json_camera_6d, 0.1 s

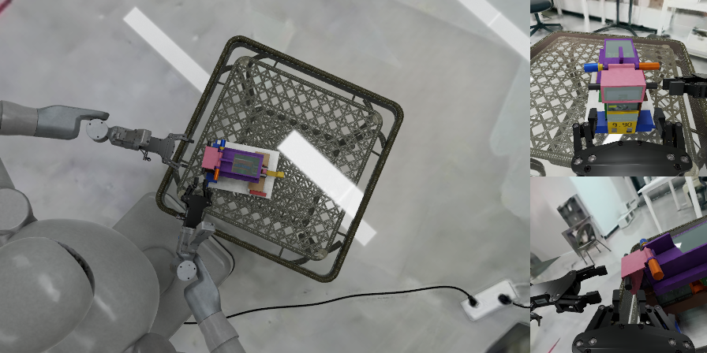R -191 19 1361, 20 -98 10, 86 22 46, 21. L -235 -69 1368, 95 23 22, -22 97 -10, 69. Camera 1491, 0 -10 -99
{"right": {"position": [-0.191, 0.019, 1.361], "rotation": [0.471, 0.006, -0.882, 0.860, 0.219, 0.461], "gripper": 0.021}, "left": {"position": [-0.235, -0.069, 1.368], "rotation": [0.234, -0.049, -0.971, -0.218, 0.971, -0.101], "gripper": 0.069}}

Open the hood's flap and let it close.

{"right": {"position": [-0.188, 0.006, 1.362], "rotation": [0.473, 0.011, -0.881, 0.858, 0.219, 0.464], "gripper": 0.020}, "left": {"position": [-0.235, -0.069, 1.369], "rotation": [0.235, -0.050, -0.971, -0.217, 0.971, -0.103], "gripper": 0.069}}
